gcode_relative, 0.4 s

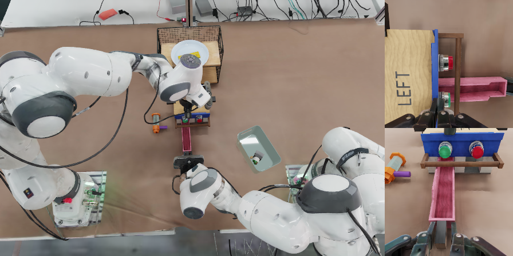R 137 32 19, 79 1 -62, 2 -100 1, 24. L 302 31 115, -3 5 -100, -100 -4 3, 0. Camera -185 17 1055, 40 -1 -91, -4 -100 -1

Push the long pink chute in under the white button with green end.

T1 G91 G1 X16.2 Y0.8 Z2.4 A0.0 B0.0 C0.0 S23.4
T2 G91 G1 X0.0 Y0.0 Z0.0 A0.0 B0.0 C0.0 S0.0
